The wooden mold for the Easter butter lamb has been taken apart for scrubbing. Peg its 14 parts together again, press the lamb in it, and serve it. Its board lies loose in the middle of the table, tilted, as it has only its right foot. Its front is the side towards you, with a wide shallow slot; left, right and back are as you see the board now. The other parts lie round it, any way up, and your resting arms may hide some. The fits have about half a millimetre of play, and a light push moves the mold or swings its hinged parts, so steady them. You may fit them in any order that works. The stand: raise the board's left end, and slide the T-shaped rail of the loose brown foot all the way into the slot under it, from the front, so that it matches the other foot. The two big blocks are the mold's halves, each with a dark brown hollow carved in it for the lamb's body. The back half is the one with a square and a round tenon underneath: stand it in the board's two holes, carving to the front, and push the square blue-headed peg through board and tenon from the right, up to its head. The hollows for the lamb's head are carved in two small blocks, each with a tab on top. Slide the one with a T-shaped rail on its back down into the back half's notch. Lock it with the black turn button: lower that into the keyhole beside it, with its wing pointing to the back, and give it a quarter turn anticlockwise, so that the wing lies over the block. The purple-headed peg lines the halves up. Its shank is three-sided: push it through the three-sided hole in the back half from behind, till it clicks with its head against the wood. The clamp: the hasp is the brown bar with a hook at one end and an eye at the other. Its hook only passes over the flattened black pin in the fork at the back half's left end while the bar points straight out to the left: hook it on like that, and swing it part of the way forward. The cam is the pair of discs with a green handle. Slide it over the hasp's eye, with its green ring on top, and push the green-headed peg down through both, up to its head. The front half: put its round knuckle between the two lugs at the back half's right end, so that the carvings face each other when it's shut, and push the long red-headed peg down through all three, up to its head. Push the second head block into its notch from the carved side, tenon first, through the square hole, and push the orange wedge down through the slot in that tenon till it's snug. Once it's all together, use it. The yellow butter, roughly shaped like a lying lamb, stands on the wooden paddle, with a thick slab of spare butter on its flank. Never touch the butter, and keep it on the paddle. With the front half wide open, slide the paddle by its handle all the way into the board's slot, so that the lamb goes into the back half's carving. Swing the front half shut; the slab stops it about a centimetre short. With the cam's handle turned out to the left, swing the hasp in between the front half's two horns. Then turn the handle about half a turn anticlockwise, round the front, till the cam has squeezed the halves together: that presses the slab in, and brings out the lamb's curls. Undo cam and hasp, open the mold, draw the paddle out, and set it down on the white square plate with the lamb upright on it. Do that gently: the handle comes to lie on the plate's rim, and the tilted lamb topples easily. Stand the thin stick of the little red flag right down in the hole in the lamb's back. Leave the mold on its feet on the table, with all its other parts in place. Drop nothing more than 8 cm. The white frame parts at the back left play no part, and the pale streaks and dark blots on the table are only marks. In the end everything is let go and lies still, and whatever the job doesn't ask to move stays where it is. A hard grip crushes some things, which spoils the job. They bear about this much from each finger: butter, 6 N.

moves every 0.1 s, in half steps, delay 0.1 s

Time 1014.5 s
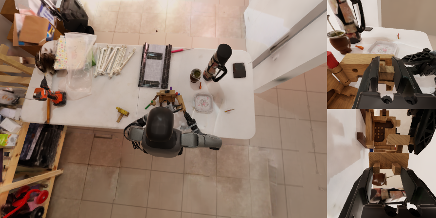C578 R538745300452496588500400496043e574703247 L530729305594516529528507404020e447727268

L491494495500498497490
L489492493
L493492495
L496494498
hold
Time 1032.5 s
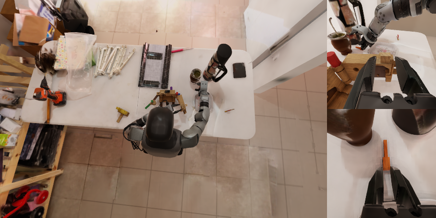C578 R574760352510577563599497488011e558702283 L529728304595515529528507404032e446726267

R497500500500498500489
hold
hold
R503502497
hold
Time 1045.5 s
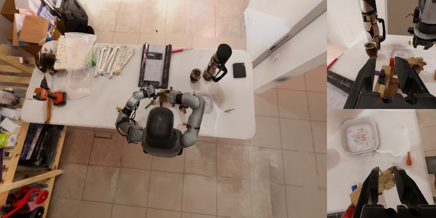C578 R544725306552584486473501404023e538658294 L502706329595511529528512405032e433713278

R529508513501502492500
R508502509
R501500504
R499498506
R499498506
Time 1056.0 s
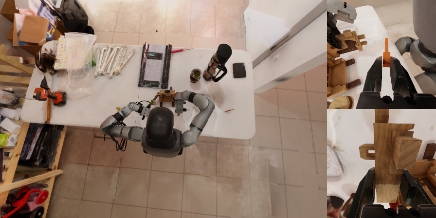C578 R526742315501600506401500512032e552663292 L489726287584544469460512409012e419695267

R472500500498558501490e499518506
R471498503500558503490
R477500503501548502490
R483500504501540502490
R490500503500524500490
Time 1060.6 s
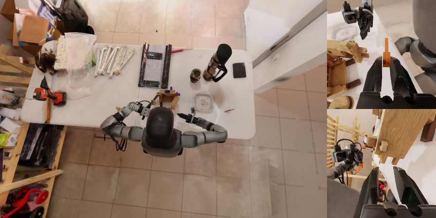C578 R521739294409512540519597516023e577692257 L489726287584544469460512409012e419695267

R440506492481526531500
R467500491490512516500
R482498491493504508500
R494496492
R491498489
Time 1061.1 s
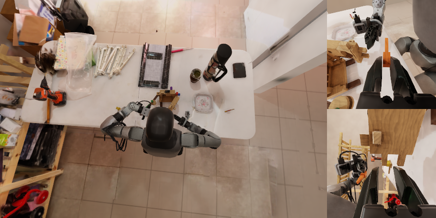C578 R513740294415502553505600505023e573704249 L489726287584544469460512409012e419695267

R493496488
R494498489
R494500489
R497502493
R498502494
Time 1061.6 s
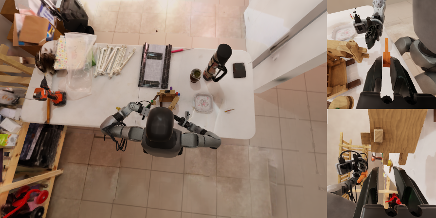C578 R512740294415501553504600504023e573704249 L489726287584544469460512409012e419695267

R497500497
hold
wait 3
R486498511503500503500
R472496523504498505500
R463498530
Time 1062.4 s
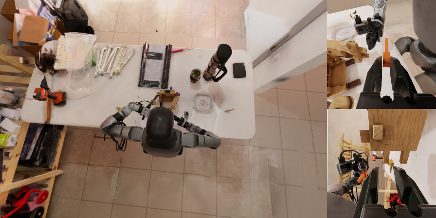C578 R510740294415500552502600504023e573705249 L489726287584544469460512409012e419695267

R461502531e476534499
R469500528e475532492
R479498525505502496500
R491498518505500496500
R495500509
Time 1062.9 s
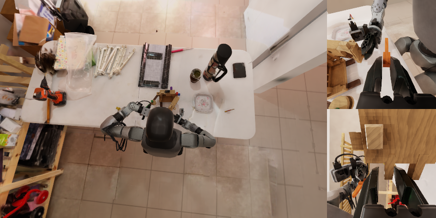C578 R502739299415498552500600503023e568711249 L489726287584544469460512409012e419695267

R499500508e492508491
R501498507e492508491
R502498506505500496477
R502500506503500495477
R501498504503500497491
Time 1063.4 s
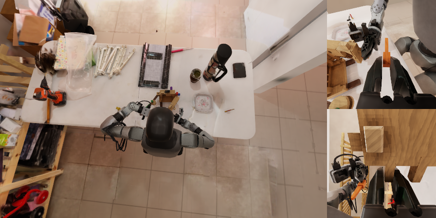C578 R502739299415498552500600504010e567712248 L489726287584544469460512409012e419695267

R501498504502502499491
R501498504502502499491
R501498504
R501498504
hold
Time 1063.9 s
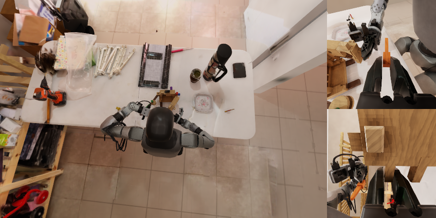C578 R502740300414499552502600504010e567712248 L489726287584544469460512409012e419695267

hold
L517492517519500495490
L533484535541502490490
L551472547561504484490
L558466546570504482490
L562458542574506476490
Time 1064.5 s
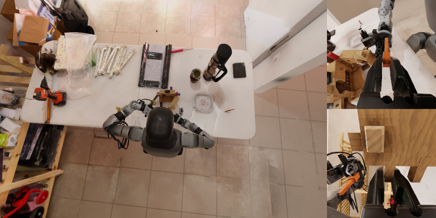C578 R502740300415499552502600504010e567712248 L494723292587545478461532414012e420699269

L565452535574508476490
L563448526572512475490
L562448516572516475490
L560450508574518476490
L557454503572520478490
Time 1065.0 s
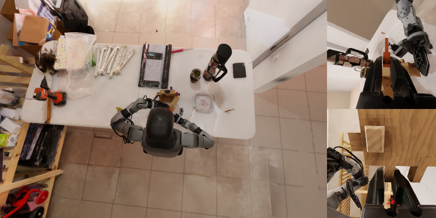C578 R502740300415499552502600504010e567712248 L510710300595531494470584454012e428708278

L552462497572524481490
L548468492571526483490
L543478486571528486490
L540484483571530489490
L535494482572532493490
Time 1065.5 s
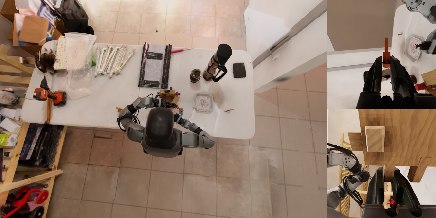C578 R502739300415499552502600504010e567712248 L521701299598520490481598511012e438711287

L532502482572534496490
L526512481570538497490
L522516482570538500490
L516524487569540506490e535466536
L512526493569540506490e536464535
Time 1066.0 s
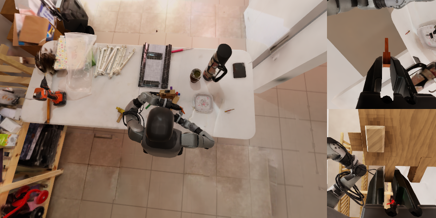C578 R502739300415499552502600504010e567712248 L527700295594524476495581559012e447708295

L509534498567540510490
L504542499565540514490
L498542510566540518490
L493542516568540520490e509434526
L488548520566542524490e499420524
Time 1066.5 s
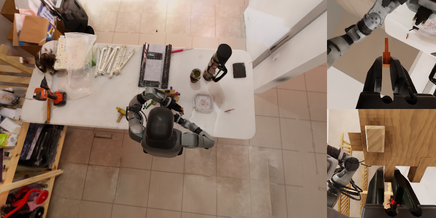C578 R502739300415499552502600504010e567712248 L528708294580548464518538591012e455698302

L483550524563544526490
L477552529559546532490
L468552536557544536490
L463550537545536533490
L461548534532528530490
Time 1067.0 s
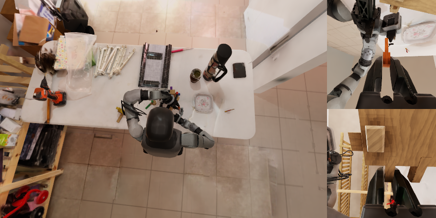C578 R502739300415499552502600504010e567712248 L524715299557576470543503590012e455676305

L475530526517514517490
L488514517509504508490
L498502510
L502496509
L503494507
